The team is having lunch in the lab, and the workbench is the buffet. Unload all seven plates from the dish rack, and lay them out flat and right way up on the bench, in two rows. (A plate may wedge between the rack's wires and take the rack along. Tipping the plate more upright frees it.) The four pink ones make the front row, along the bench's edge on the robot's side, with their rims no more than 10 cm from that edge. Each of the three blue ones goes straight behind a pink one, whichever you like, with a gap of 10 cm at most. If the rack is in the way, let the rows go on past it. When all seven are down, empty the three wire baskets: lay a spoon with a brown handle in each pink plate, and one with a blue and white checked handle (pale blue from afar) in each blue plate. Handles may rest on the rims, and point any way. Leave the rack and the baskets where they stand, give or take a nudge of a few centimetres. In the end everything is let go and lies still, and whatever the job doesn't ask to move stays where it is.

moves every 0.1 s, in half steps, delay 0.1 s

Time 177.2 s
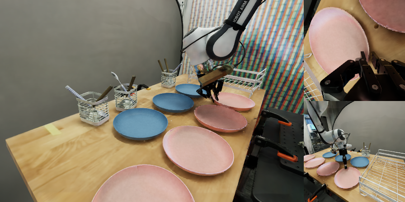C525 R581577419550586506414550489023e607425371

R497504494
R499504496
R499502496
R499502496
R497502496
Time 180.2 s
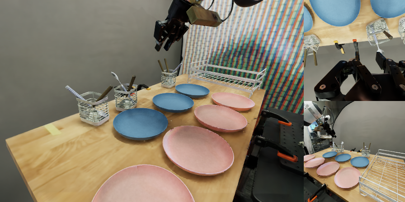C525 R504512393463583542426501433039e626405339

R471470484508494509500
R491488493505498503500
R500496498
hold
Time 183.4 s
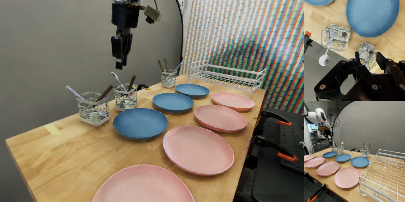C525 R471531371489599509495508400039e593428356

R426572470481472483500
R448552478486482490500
R464532488489490496500
R476518490492494499500
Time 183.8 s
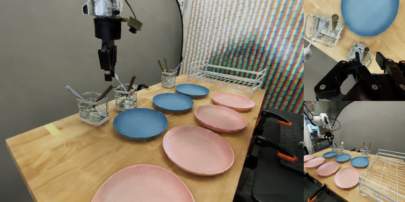C525 R464538368496600503505503400039e583440359

R482512489494494499500
R486514486494494499500
R488514486494496499500
R490512491
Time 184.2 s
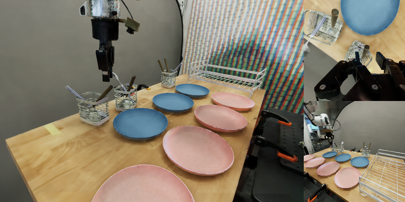C525 R463539367496600501507501400039e582443359

R494508499
R498502502
R501498504
R502496502
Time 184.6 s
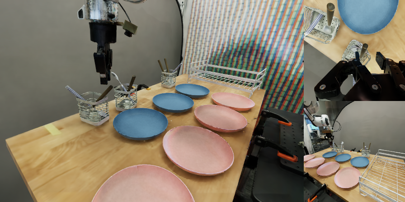C525 R461540367496600499507500400039e580444359

R504496501
R504498501
R504498501
R504498501
R504498499
R504498499
R504498499
R504518499500496500500
R502538500500492500500
R502556500500490500500
R496568499500490500500
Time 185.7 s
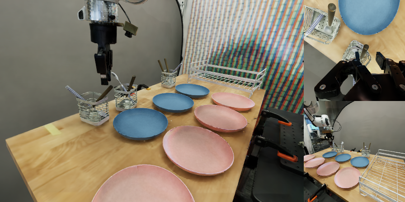C525 R462543367497600500509500400039e580445359

R492570499500492502500
R488566500501494504500
R486548502503496506500
R484530503503498506500
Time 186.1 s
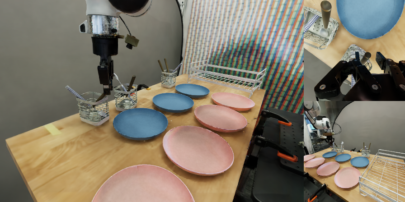C525 R463551366498600498512498401039e578448359

R487518504503498506500
R487512504505498505500
R487512506505498505462
R487514506505498505462
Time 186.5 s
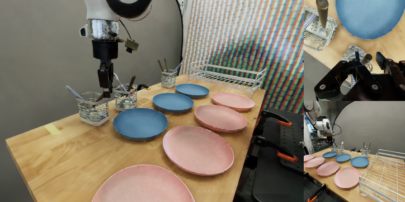C525 R462552366497600499512499401035e578449359

R490514504503498504465
R492512503503498504475
R492510503503498504485
R492510503503498504487
